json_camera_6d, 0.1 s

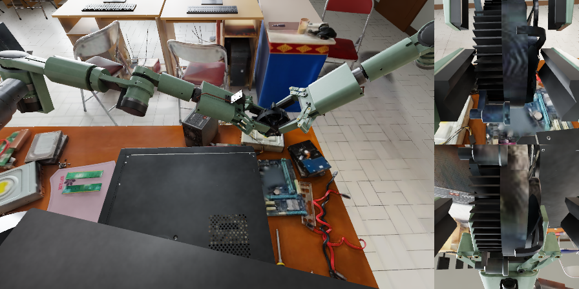R 172 -72 576, -71 39 58, -7 79 -61, 74. L 132 -69 584, 92 28 28, -6 79 -61, 47. Base. Head 12 52. Camera 708, 1 -61 -79
{"right": {"position": [0.172, -0.072, 0.576], "rotation": [0.701, 0.476, 0.530, -0.070, 0.786, -0.614], "gripper": 0.074}, "left": {"position": [0.132, -0.069, 0.584], "rotation": [0.391, -0.548, -0.739, -0.059, 0.786, -0.615], "gripper": 0.047}, "base": [0.000, 0.000, 0.000], "head": [0.208, 0.907]}

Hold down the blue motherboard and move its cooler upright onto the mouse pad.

{"right": {"position": [0.175, -0.073, 0.573], "rotation": [0.702, 0.476, 0.530, -0.069, 0.786, -0.614], "gripper": 0.075}, "left": {"position": [0.132, -0.069, 0.583], "rotation": [0.391, -0.548, -0.739, -0.060, 0.786, -0.615], "gripper": 0.004}, "base": [0.000, 0.000, 0.001], "head": [0.208, 0.904]}
